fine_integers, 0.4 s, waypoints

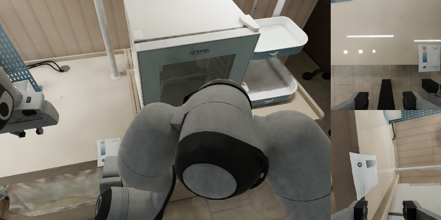R 373 114 71, 97 -4 -25, 24 -10 97, 40. L 449 334 251, 0 0 -100, 0 -100 0, 39. Camera -3 0 833, 61 -13 -78, -20 -98 0
37280,11365,7134,14870,13009,11108,4025,44905,33379,25076,-31380,-62,-9,3896

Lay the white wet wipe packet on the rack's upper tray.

37316,14212,1177,12173,12306,12137,4069,44906,33378,25070,-31380,-63,-14,3964
